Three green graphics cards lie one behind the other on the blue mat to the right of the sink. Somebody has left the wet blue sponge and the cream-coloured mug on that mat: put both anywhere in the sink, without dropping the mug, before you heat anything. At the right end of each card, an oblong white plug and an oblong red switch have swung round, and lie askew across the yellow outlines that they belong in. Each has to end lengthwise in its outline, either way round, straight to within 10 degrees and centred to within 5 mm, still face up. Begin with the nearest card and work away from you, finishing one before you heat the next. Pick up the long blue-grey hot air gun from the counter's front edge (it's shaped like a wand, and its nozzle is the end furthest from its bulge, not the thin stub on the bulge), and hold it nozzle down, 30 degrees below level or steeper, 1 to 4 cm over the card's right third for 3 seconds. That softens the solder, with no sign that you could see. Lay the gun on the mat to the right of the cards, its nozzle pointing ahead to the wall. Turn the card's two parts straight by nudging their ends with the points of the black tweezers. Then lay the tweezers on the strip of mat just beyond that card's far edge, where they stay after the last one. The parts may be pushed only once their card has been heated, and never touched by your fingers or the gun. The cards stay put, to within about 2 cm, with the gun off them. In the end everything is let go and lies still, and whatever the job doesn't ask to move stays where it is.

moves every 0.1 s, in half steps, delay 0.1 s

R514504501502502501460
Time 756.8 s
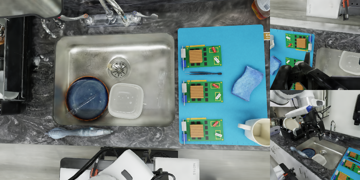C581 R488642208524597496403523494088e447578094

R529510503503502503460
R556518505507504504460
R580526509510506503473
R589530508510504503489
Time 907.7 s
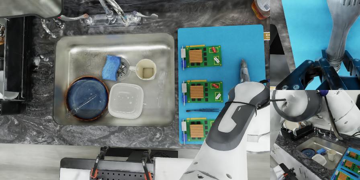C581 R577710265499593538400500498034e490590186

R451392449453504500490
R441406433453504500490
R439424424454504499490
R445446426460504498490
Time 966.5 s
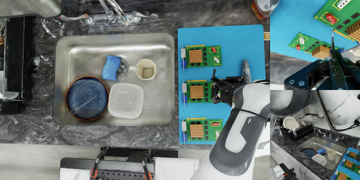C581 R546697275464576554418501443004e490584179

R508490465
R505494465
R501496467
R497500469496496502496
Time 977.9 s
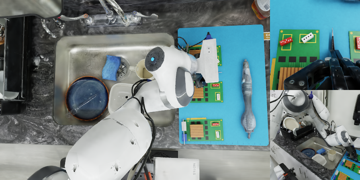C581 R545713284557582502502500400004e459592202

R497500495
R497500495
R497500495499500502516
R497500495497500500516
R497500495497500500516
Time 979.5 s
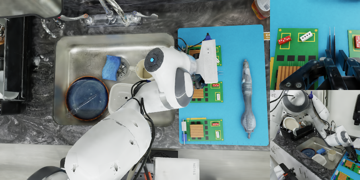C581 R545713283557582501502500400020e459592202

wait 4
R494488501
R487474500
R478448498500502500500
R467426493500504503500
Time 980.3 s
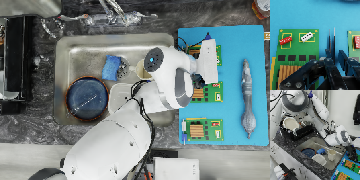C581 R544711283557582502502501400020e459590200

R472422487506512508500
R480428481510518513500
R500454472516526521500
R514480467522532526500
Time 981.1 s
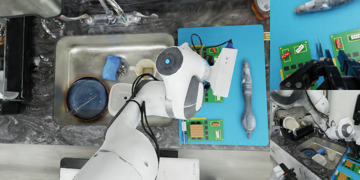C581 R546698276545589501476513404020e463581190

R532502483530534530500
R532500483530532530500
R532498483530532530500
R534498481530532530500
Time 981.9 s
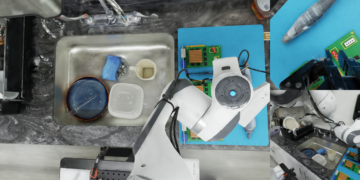C581 R557698268522597514436525427020e473579183

R538498482530534527500
R538498482530534527500
R538498482531534528500
R538498482531534528500
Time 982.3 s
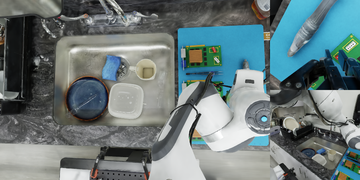C581 R562698264513596524420524445020e478579180

R538498482531534528500
R540496483530534527500
R541496485530534527500
R543494486531534528500
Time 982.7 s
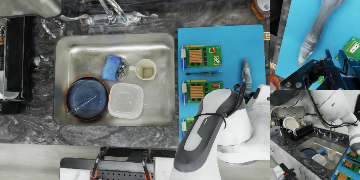C581 R568698259506594535408519465020e482579177

R542494490531532525500
R542492493529528524500
R537494499526524519500
R533494504523520516500
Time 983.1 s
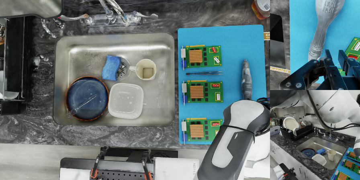C581 R572697254502589545402510484020e485579174

R532496508521516512500
R531498510520514511500
R531498510518512510500
R532500508516512508500
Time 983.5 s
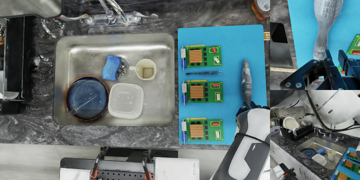C581 R574696253501586551400504494020e487579172

R532500508516512508500
R528502513513508506500
R524502515512504505500
R522504518510502500500
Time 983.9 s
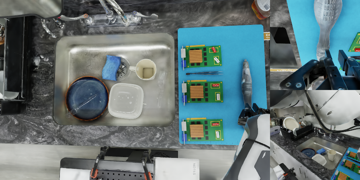C581 R576696251500584554400500500020e487579171

R522504521510500500500
R522504521508500499500
R522504518508500499500
R523506513507500501500
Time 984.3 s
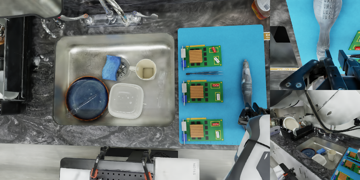C581 R576695252500583555400500500020e488579171

R518512510
R515514507
R508510506
R502506504
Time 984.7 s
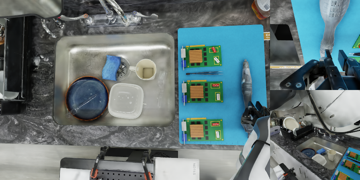C581 R579696253500582557400499500020e490580172

R497498503
R496494499
R497494497
R495494496
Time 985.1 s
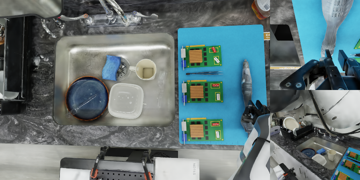C581 R579697254500582557400499500020e491581173

R495494496
R495494496
R495494496
R495494496
R495494496
R496506505498500499540
R496516515498500499540
R496538530498500499539
R498552540498500499527
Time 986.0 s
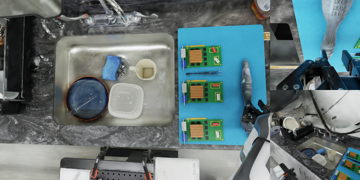C581 R579697255499582558400499500039e491581173

R503564544498500499515
R513568541
R519564539
R523556535
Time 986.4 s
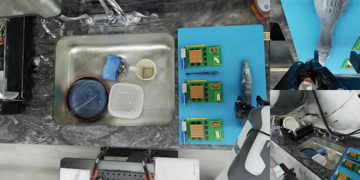C581 R576702259498582558400498499060e492583175

R523548532
R521542528
R518536525
R518536522
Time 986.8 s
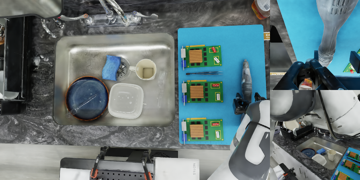C581 R577706262498582558400498499060e494587178

R518536522
R518536522
R518532520
R517530517
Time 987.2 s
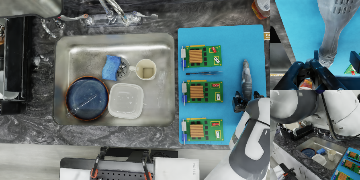C581 R577708264498582558400498499060e495588179

R515526513
R515524513
R514522511
R514522511
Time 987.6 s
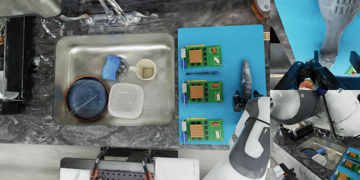C581 R577709264498582558400498499060e495589180

R512520510
R509516508
R506510505
R503502503
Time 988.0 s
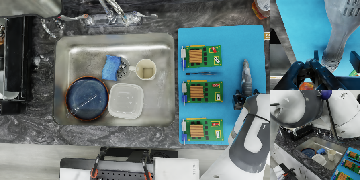C581 R579712265500582557400500500060e496591181

R500496500
R498492499
R497492497
R495494496
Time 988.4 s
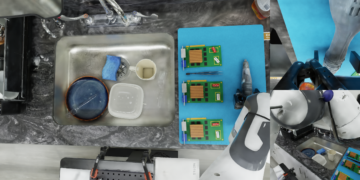C581 R579712266500582557400500500060e497592182

R495494496
R495496496
R495496496
R495496496
R495496496
R495496496500500500460
R495496496500500500460
R495496496500500500460
R495496496500500500460
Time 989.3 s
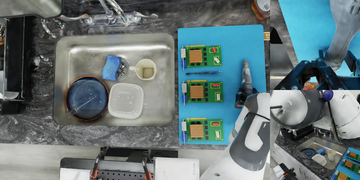C581 R579712266500582557400500500039e497592182

R497498495500500500466
R497498495500500500466
R497498495500500500466
R498498496
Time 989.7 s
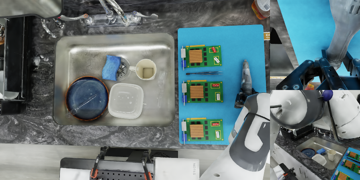C581 R579712266500582557400500500034e497591181

hold
hold
hold
R502482501496500499490
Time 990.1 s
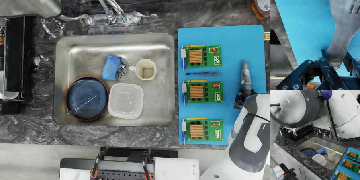C581 R578712265500582557400500500034e496591181

R502468501492500501490
R489442504480504502490
R476422507471508504490
R450418516464518509490
R428424524461526512490
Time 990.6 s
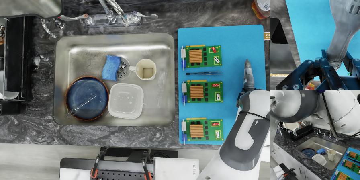C581 R578704266501586551400501501034e492588181

R413444524462534515490
R408460523462540515490
R434480511471532510490
R441482509470532509490
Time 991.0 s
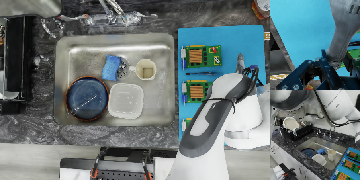C581 R566694272501593536401495516034e482582183

R441482509467534509490
R456484503471530507490
R450474516471532507490
R447466524469534506490
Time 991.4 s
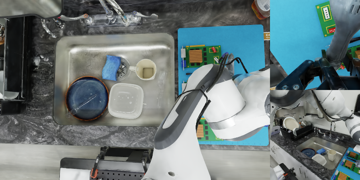C581 R555693274500597524405493531034e476581184

R465470518473528504490
R458466525471532504490
R458468523469532503490
R469472519470530501490
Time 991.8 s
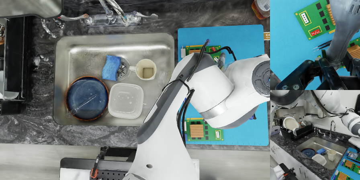C581 R545689277497599514411491544034e472580185

R474478522472528500490
R481486523473526498490
R488494521471524497490
R499500520474520494490
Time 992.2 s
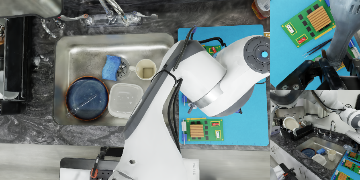C581 R536684279492600505417491555034e470580187

R508512519478518492490
R513520516479516491490
R515522513481514492490
R515522513482512490490
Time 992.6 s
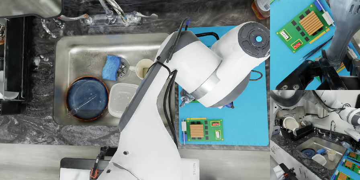C581 R532685281490600500421492561034e470582189

R520522511485508490490
R522522511485508490490
R524520509488506490490
R524516509488506490490
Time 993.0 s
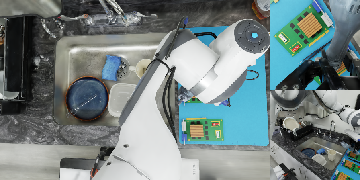C581 R532687281490599498422493562034e470584191

R524512509488506490490
R525508510490506490490
R525506510490506490490
R525506510490506490490
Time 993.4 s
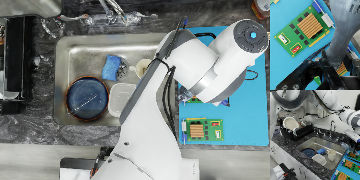C581 R532688281490599497422494563034e470584191

R525506510490506490490
R522504511490504490490
R515502513494502492490
R510496513497500495490
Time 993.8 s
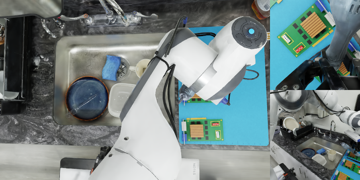C581 R534690281493600494424498564034e470586193

R506492508
R503492503
R501492496
R499496494
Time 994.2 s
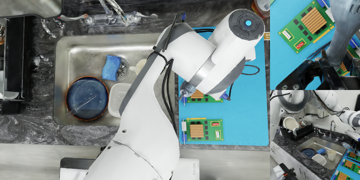C581 R535689283495600493424501564034e470587195

R497498495
R494498495
R494498495
R494498495
R494498495
R494498495
R494498495
R494498495
R495498496
R495498496
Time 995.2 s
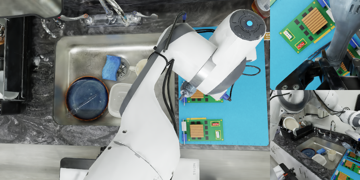C581 R535689282495600493424501565034e470587195

R496498499
hold
hold
hold
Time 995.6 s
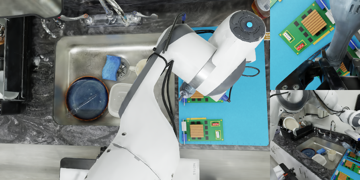C581 R534689282494600493424500565034e469587194

R504502501
R506502502
R506502502
R505502504
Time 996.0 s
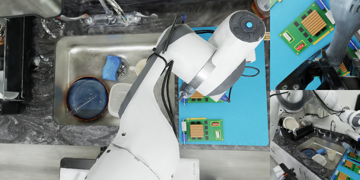C581 R534689282494600493424500565034e469586194

R505502504
R502502504
R502502504
hold
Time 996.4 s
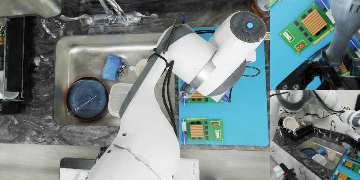C581 R535689282494600493424500564034e470586194

hold
hold
hold
hold
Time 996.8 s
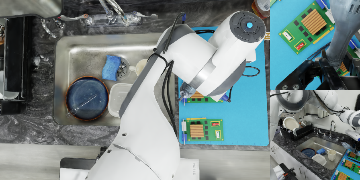C581 R534689282494600493423500564034e470586194

hold
hold
hold
hold
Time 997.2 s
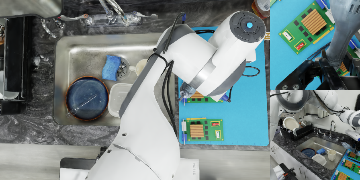C581 R534689282494600493423500564034e470586194

hold
hold
hold
hold
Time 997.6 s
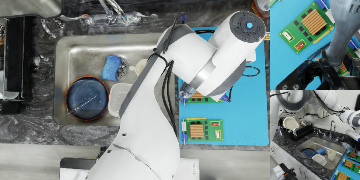C581 R534689282494600493423500564034e470586194

hold
hold
hold
hold
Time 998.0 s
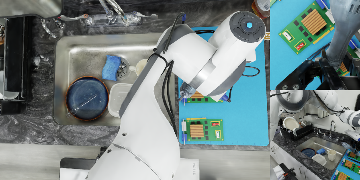C581 R534689282494600493423500564034e470587194

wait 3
R510498498503496500490
R517496496505494497490
R536494485513486490490
R549492475521478487490
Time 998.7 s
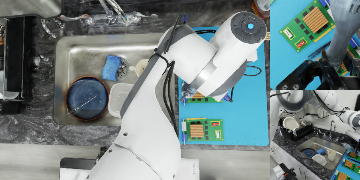C581 R537689283496600495422500563034e470586194

R559494460527470483490
R561490444531466484490
R558494436533464488490
R553500435536464491490
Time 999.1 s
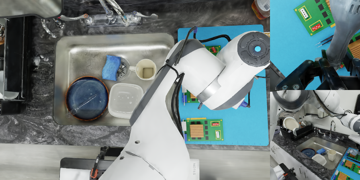C581 R550690281507599508413502550034e472585191

R547510440538464495490
R546520444539464496490
R522514458530474499490
R525514461530476499490
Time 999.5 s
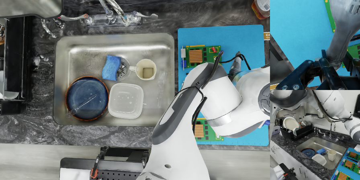C581 R562693274508596526405500532034e477582185

R530514467531474497490
R518506476527478499490
R531514469527476496490
R541520469529474496490
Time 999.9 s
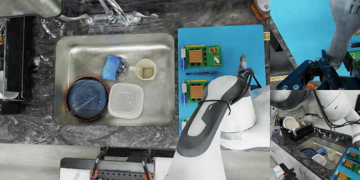C581 R569697270506592540402498518034e483582182

R531520479524480496490
R531534481521484497490
R523538491517488498490
R519538502518488500490
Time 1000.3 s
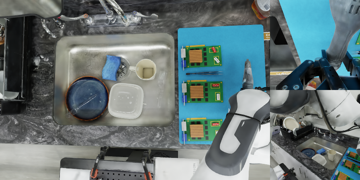C581 R576700264503587550400500506034e489584178

R515532507516490500490
R511528509512494502490
R504524511509498502490
R497520513507498504490
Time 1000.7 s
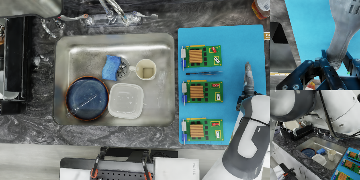C581 R579706263502584554400501501034e494587178

R494516513507500504490
R495516512507500504490
R498514509507500504490
R498514509506500502490
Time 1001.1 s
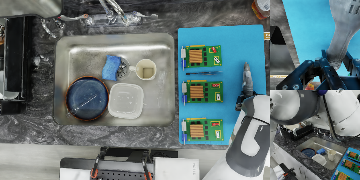C581 R579709263501584555400501500034e496589179

R498512509506502502490
R497508510506502502490
R495504512506502502490
R497500510506502502490
